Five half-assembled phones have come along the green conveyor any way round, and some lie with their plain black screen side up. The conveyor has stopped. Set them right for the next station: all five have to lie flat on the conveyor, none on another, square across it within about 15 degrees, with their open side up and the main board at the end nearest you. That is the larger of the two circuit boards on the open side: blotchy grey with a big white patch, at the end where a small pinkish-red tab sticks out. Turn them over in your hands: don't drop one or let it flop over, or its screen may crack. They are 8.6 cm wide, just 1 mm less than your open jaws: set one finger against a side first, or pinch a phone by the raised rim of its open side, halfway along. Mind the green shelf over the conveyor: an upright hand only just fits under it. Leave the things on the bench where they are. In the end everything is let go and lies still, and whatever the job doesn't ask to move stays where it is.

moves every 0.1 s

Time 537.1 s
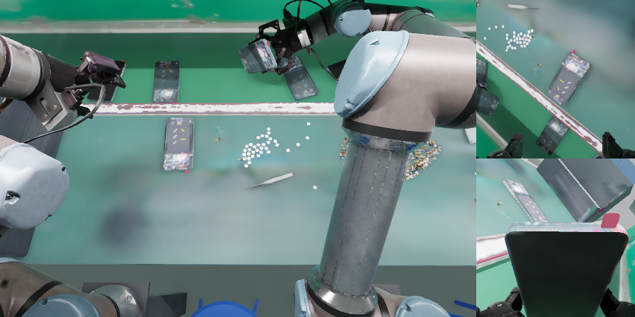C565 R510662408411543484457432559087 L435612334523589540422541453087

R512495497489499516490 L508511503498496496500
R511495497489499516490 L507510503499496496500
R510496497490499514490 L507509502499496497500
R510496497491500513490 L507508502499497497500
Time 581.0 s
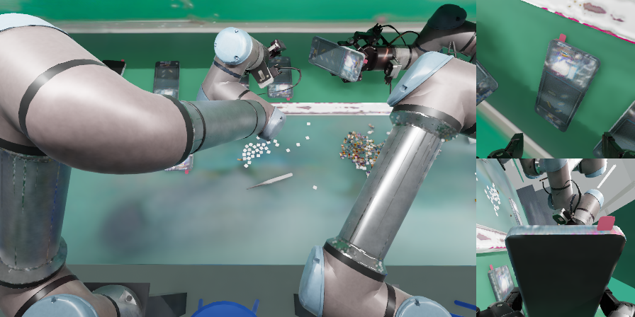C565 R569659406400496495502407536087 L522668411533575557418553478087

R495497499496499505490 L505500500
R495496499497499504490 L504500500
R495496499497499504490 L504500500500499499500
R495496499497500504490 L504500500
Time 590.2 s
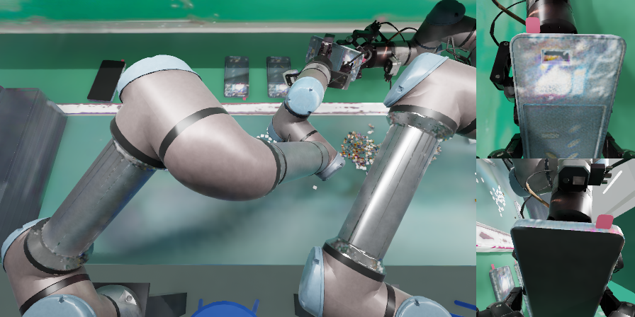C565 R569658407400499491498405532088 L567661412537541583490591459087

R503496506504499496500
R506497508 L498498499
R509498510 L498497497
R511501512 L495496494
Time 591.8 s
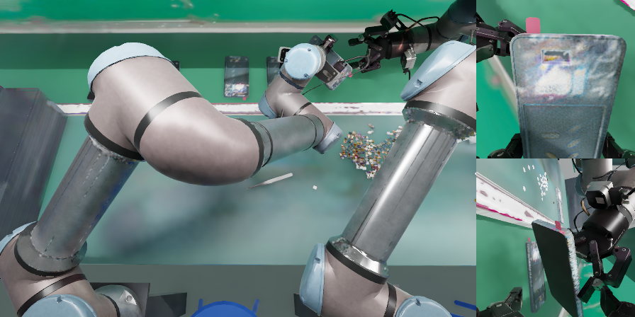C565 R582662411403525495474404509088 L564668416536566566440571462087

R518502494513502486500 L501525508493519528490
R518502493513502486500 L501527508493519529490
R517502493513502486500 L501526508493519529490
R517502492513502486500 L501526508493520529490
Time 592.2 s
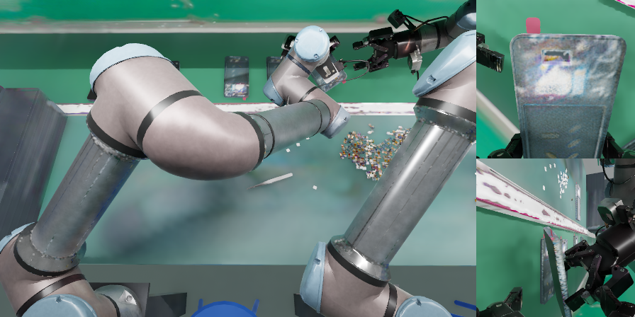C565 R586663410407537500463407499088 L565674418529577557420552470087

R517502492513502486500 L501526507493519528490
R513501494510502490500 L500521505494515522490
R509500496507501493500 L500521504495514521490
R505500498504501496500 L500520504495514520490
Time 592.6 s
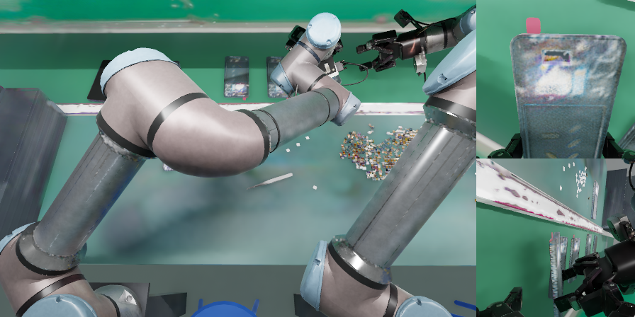C565 R589663408411545505455411491088 L565678420520584550408534480087

R502499499 L500519503496512518490
L500519503495512518490
L500519502496512517490
L501518502496511517490
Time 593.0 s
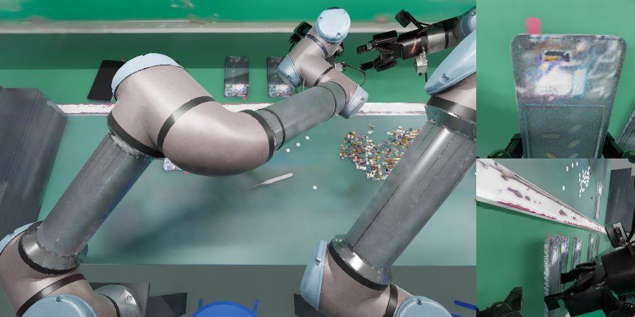C565 R590663408412546506453412490088 L565681421512588546403519488087

L501516501496510514490
L501515500496508513490
L501515500497507511490
L501514499497507510490
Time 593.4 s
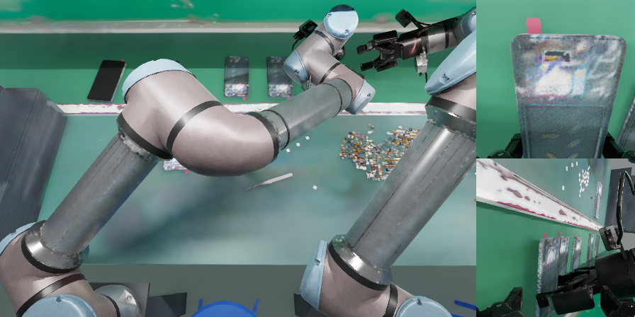C565 R590663408412546506453412490088 L565684422506590543401509494087

L501514499497506509490
L501513499498506508490
L501512499498505507490
L501511499498503505490
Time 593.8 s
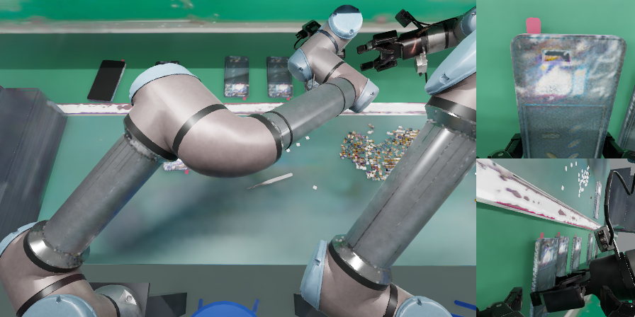C565 R589663408411546506453412491088 L565686423502591541400502499087

L501511498499502503490
L501510498
L501510498
L501510498
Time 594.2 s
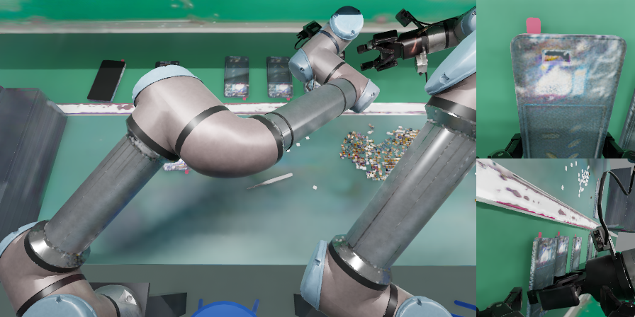C565 R590663408412546506453412491088 L565687423500591541400500500087

L501509498
L501509498
L501509498
L501509498
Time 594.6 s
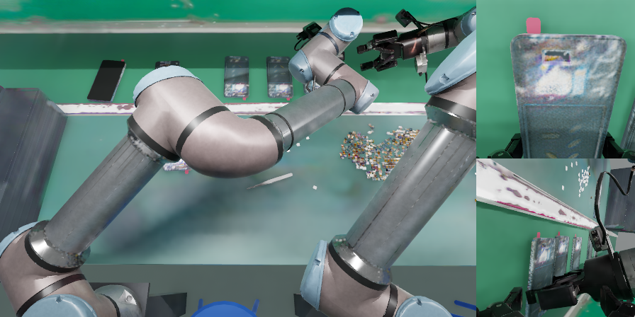C565 R590663408412546506453412490088 L565688423501591541400501500087

L500510498
L500509498
L501509498
L500509498
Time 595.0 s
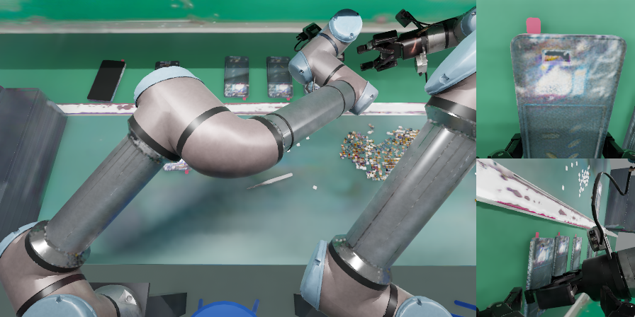C565 R590663408412546506453412490088 L565689423501591541400501500087

L500509498
L500509498
L500508498
L500507498
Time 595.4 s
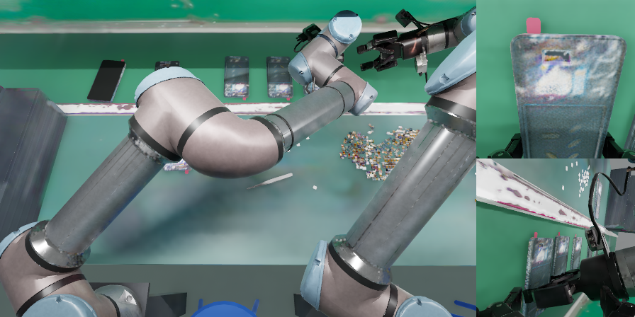C565 R590663408412546506453412490088 L565690423501591541400501500087

L500506498
L500506498
L500505498
L500504498
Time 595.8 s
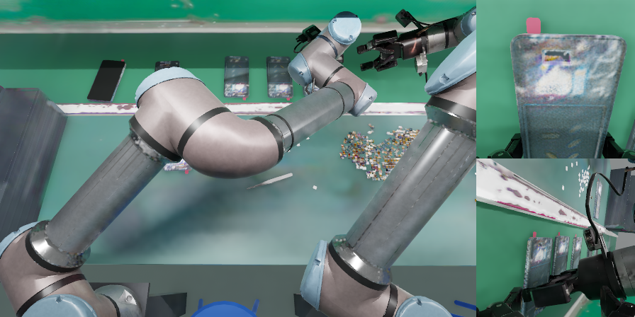C565 R590663408412546506453412490088 L565691423500591541400500500087

L501503498
L501502498
hold
hold
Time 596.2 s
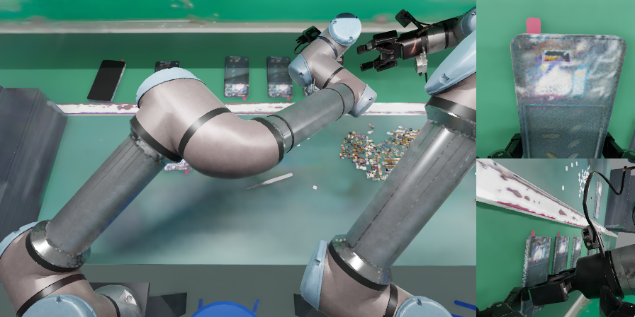C565 R590663408412546506453412490088 L565692422500591541400500501087

hold
hold
L500499500500500500514
hold
hold
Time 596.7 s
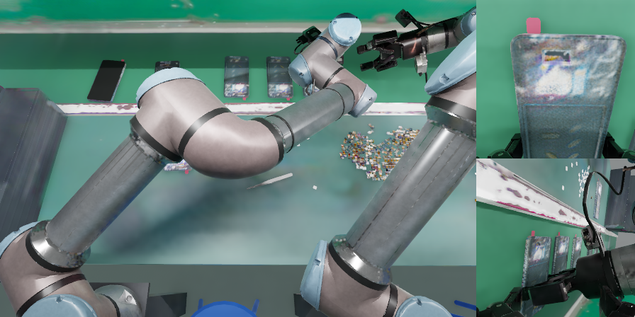C565 R590663408412546506453412491088 L565692422500591540400500501087

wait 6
L500498501
L500498501
L500495501
L500493501
L500488501
L500484501
L500482501
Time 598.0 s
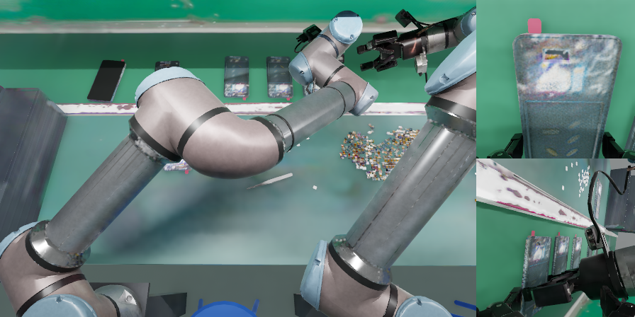C565 R590663408412546506453412491088 L565690422500592540400500501087

L500480501
L500480500
L500480500
L500484500
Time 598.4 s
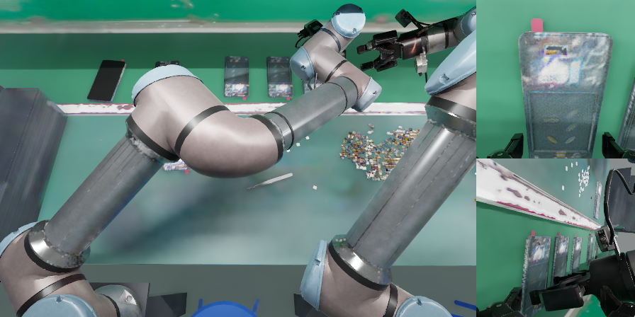C565 R590663408412546506453412491088 L565685422500592540400500501087

L500489500
L500493500
L500496501
L500497501
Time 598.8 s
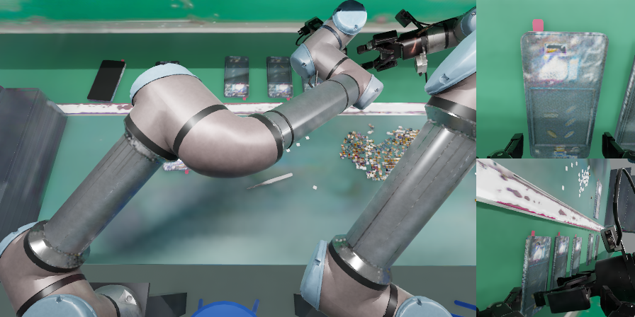C565 R590663408412546506453412491088 L565684422500591540400500501087

hold
hold
hold
hold
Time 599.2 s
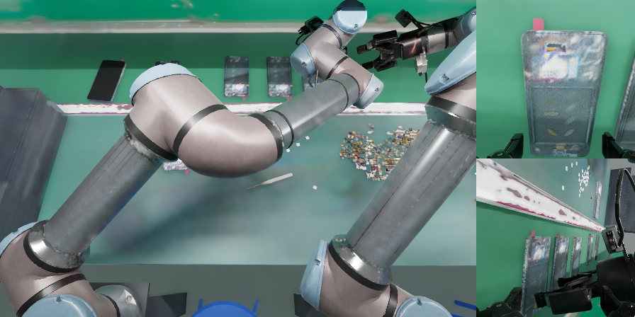C565 R590663408412546506453412491088 L565683422500591540400500501087

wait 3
L492501503499500501500
L468502514497501502500
L431504529494501503500
L385506544491502505500
L397506538492502504500
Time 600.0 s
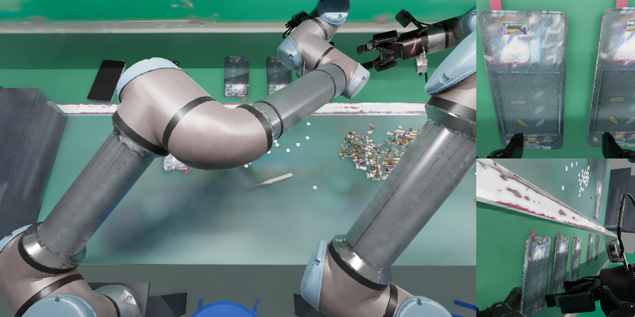C565 R590663408412546506453412491088 L551683429499593537400498502087

L361507544489502504500
L392506531492502503500
L354507533489503503500
L385505523491502502500
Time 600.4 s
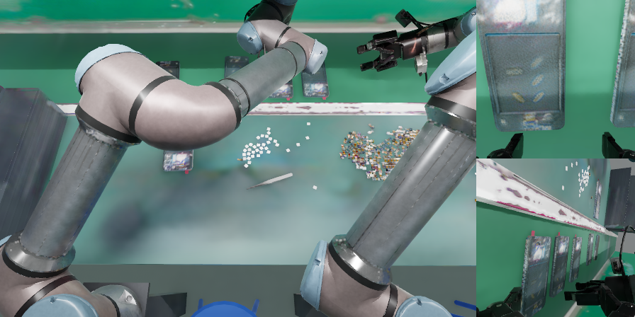C565 R590663408412546506453412491088 L521684438497595530400495504087

L343506522488503501500
L376505514491502500500
L336505509488503499500
L372504504491502499500
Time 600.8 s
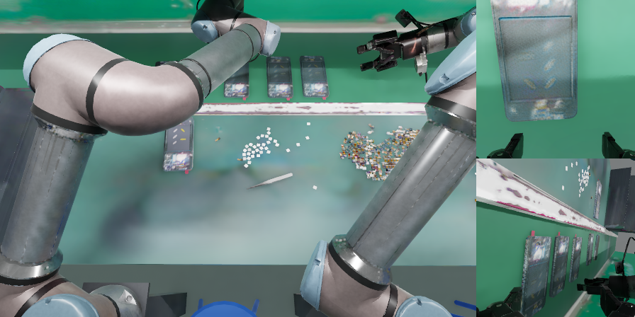C565 R590663408412546506453412491088 L493685442497597523400495506087

L335504494489503497500
L372503492491502497500
L340503479490503495500
L378502480492502496500
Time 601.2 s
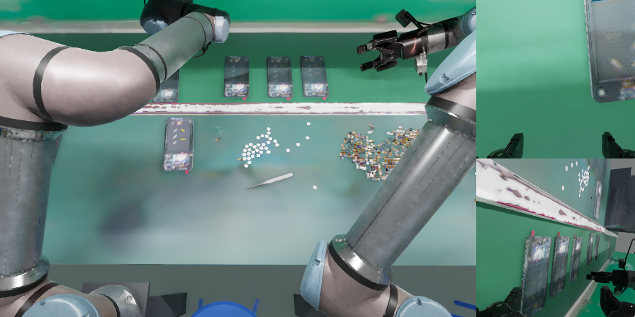C565 R590663408412546506453412491088 L453686441500599514400498509087

L352502467492503494500
L388502472494502495500
L369501459494502493500
L402501466495502494500
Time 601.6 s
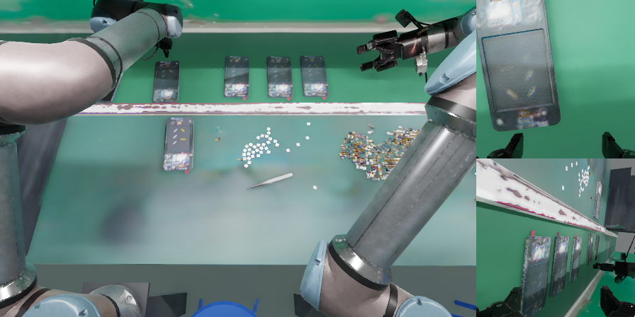C565 R590663408412546506453412491088 L426686435504600509401503510087

L390500456495502493500
L389500450496502492500
L394500447496502492500
L413500454497501493500
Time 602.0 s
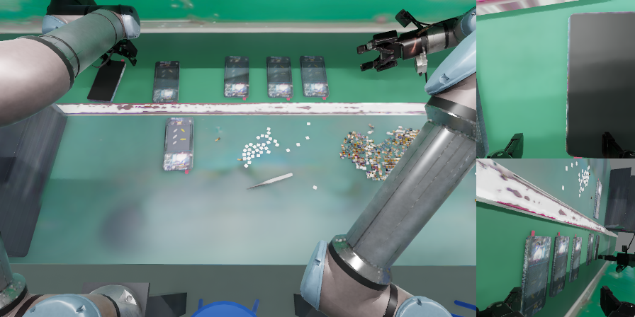C565 R590663408412546506453412491088 L396685423511599505401510512087

L441500467498501495500
L466501479499500497500
L482501488
L492501493
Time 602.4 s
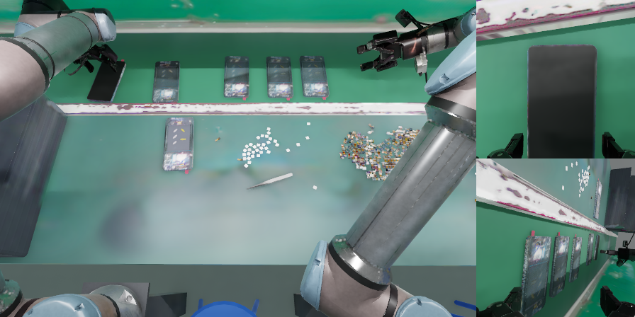C565 R590663408412546506453412491088 L385685417514599504402513512087

L497501496
L499501498
hold
hold
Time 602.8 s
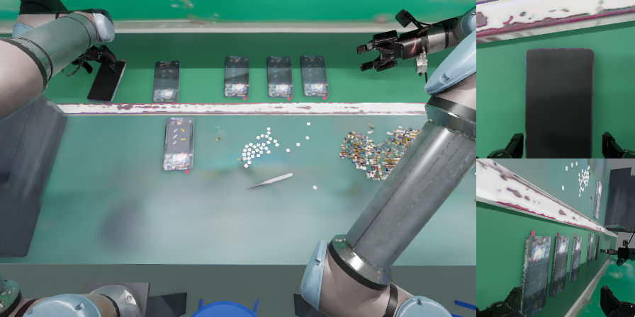C565 R590663408412546506453412491088 L385685416514599504402514512087

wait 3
L501503498
L502506496
L502506496
L502507495
L502507495
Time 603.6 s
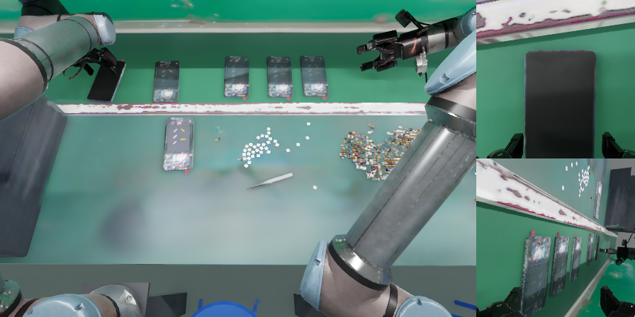C565 R590663408412546506453412491088 L385687415514599503402514512087

L502507495
L502507496
L501508498
L501507499
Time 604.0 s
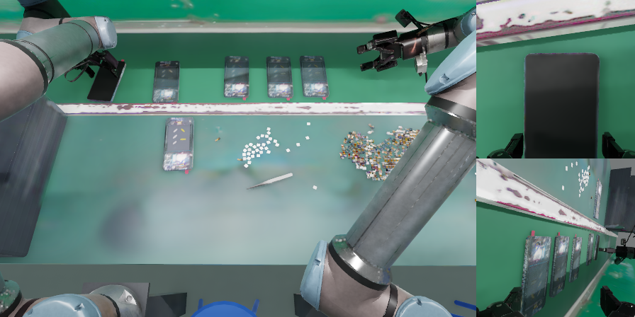C565 R590663408412546506453412491088 L385688414514599503402514512087

L501507499
L501508499
L502509499
L502509499
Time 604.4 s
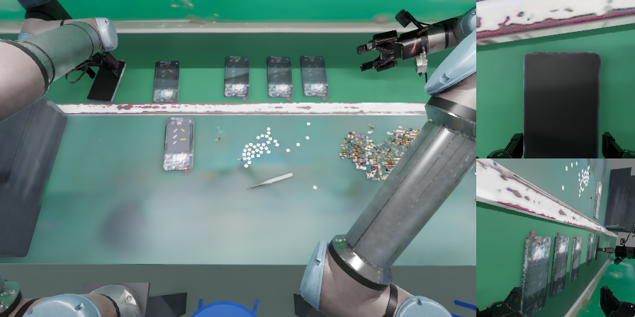C565 R590663408412546506453412491088 L386689414514599504402514512087

L503507499
L503506499
L504505499
L504505499
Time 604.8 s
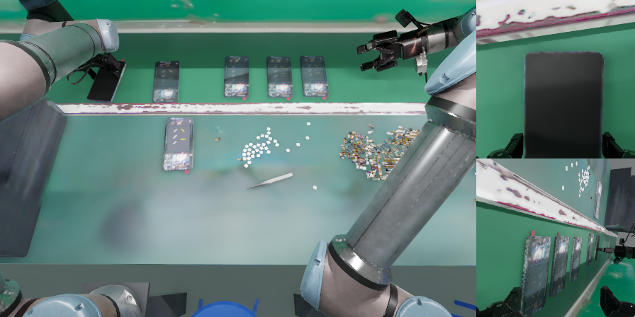C565 R590663408412546506453412491088 L386690414514599504402514512087

L504505499500500502500
L504505499500500503500
L503505499500500505500
L503503499500500504500
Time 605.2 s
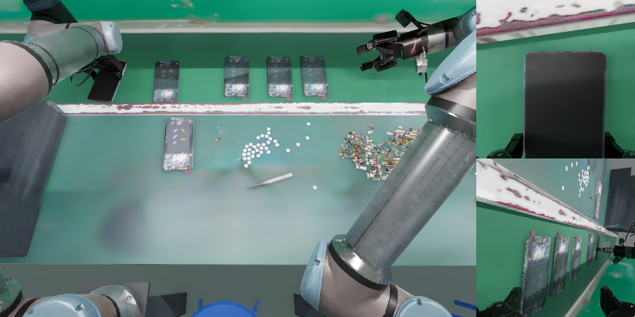C565 R590663408412546506453412491088 L387691414512599504401512512087

L502502500500500505500
L502502500500500505500
L502502500501500506500
L502503500501500507500
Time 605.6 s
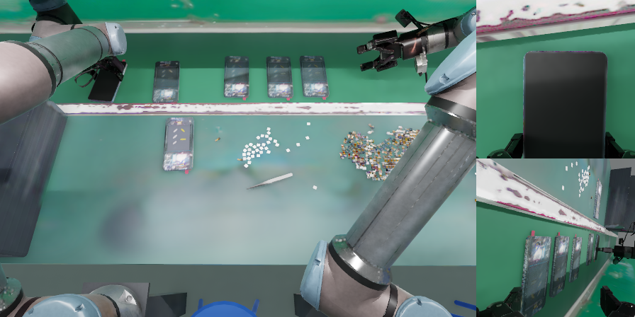C565 R590663408412546506453412491088 L387692414509600504401508512087

L502503500501500508500
L501503500501500508500
L501502500501500506500
L501501500500500504500
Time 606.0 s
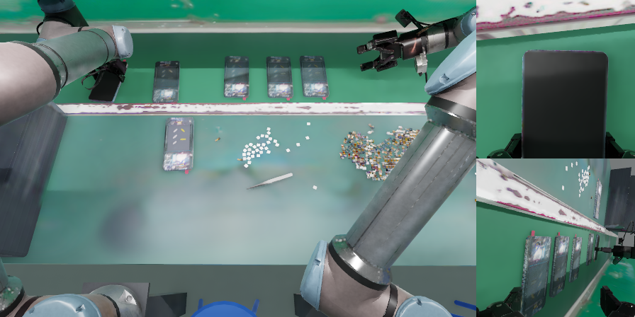C565 R590663408412546506453412491088 L388693414502600505401501512087

hold
hold
hold
hold
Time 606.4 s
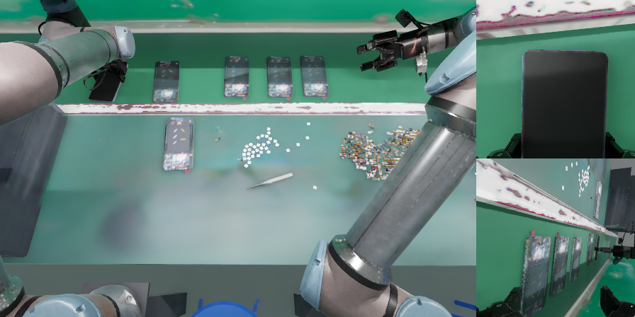C565 R590663408412546506453412491088 L388693414500600505401500512087

hold
hold
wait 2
R494500499498500500500 L500500501501500500482
R488501499496500500500 L500500501501500500482
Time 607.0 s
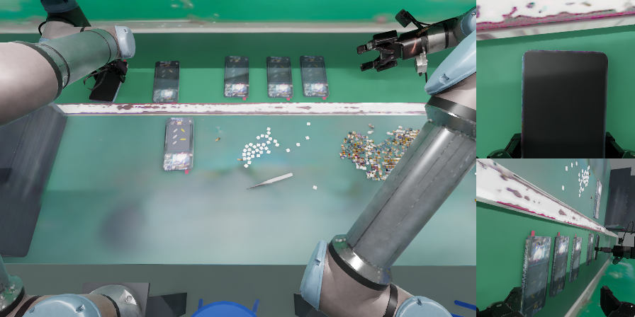C565 R589663408412546506453412491088 L388693414500600504401500512087

R483501499494500500500 L499500500501500500482
R478501499493500500500
R477501499492500500500
R476500499492501500500
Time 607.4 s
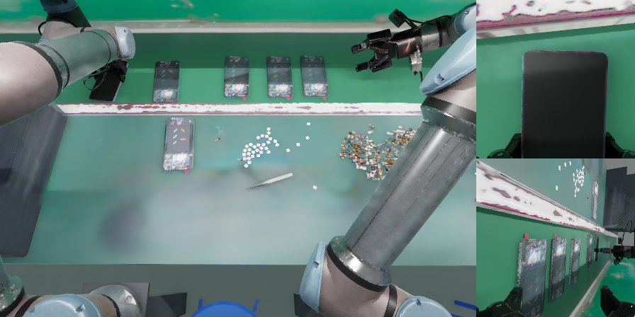C565 R585663408412547503453412496088 L388693414500600505401500512087

R475500499491501500500 L500498499
R475500499491501500500 L500496500
R475500499491501500500 L500493500
R475501499491501500500 L501488501
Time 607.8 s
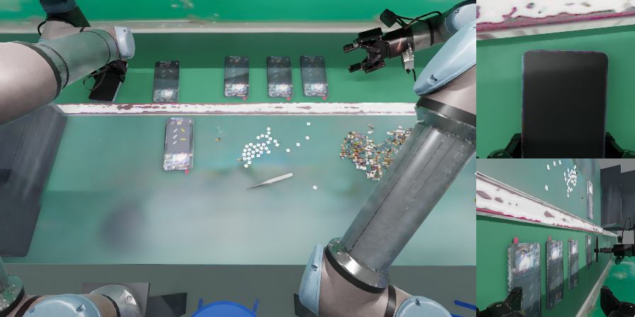C565 R579663407412547500453412503088 L388692414500600505401500512087

R475501499491501500500 L502484501
R475501499492500500500 L503480503
R475500499492500500500 L506478503
R474500499492500500500 L509478503501501499490
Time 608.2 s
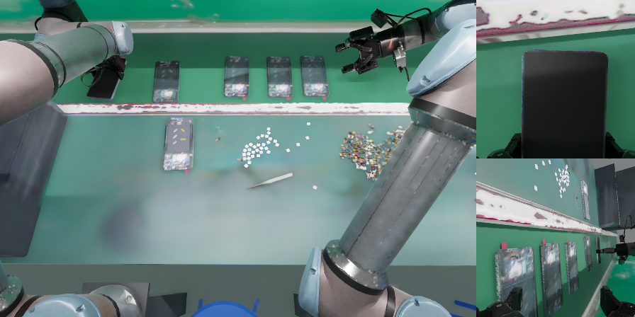C565 R573663407412547498453412509088 L388688414500600505401500512087

R475500499491501500500 L511478502502502499490
R475500499491501500500 L514479501504503498490
R475500499491501500500 L515479501506505498490
R475500499491501500500 L516481500507505497490
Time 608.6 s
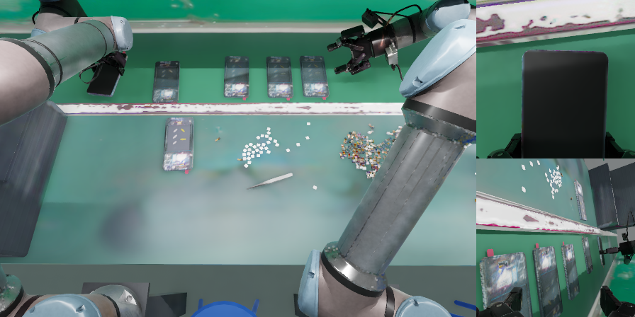C565 R568663407412547495453413515088 L391684414501600507401500514087

R474500499491501500500 L518482500508506497490
R474501499491501500500 L519483499508506497490
R474501499492501500500 L519484499508506497490
R474501499492501500500 L520485498508507497490
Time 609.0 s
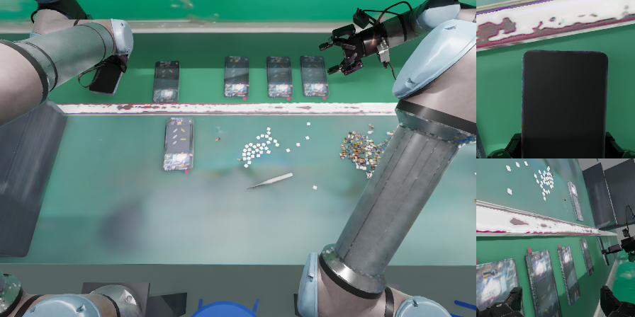C565 R562663407412546492453414521088 L395679414504599514402502518087

R474501499491500500500 L521485498508507497490
R475501499491500500500 L521486498508507496490
R475501499491500500500 L521486498509507496490
R475502499491501500500 L522487498509507496490
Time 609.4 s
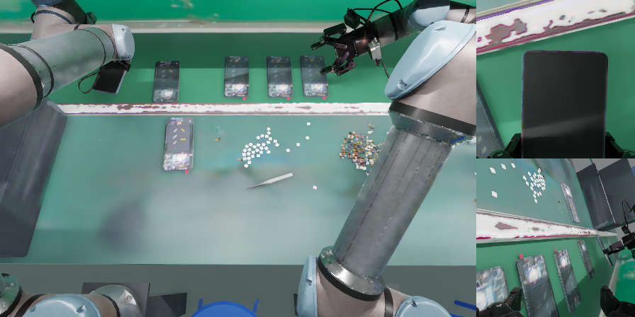C565 R556663406412546489453416527088 L399676413508598520403503524087

R475502499491501500500 L522488498509506497490
R475502499491501500500 L522488497509506497490
R475501499491501500500 L522488497508506497490
R475501500491501500500 L522489497508507497490
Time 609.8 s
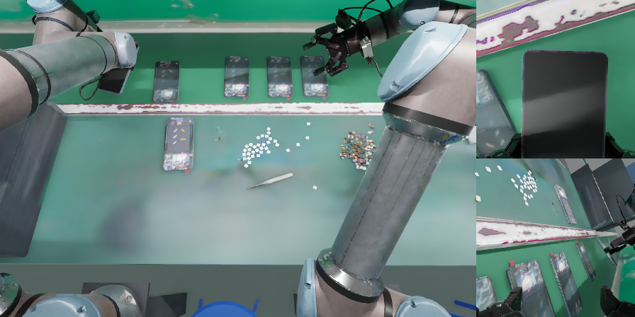C565 R550663406412545486453419534088 L405673413512595528405504530087

R475501500491501500500 L523489497508507497490
R475501500491501501500 L523489497508507497490
R475502499492501501500 L523489497509507496490
R475502499492501501500 L523490497509506496490
